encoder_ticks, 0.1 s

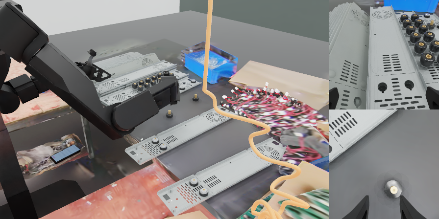R joints -36 25 28 -65 -37 44 57, 531 -166 79, 31 48 -82, 83 -55 -1, 35. L joints -5 -4 2 105 4 1 -32, 437 238 112, 93 3 -38, 4 -100 1, 99. Camera -131 -1038 687, 52 69 -50, 80 -60 -1
1639,2331,2367,1304,1631,2549,2695,35,1992,2004,2073,3244,2098,2059,1682,99

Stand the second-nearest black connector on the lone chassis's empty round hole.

1626,2327,2371,1357,1662,2557,2660,36,1989,2004,2073,3243,2098,2059,1687,99
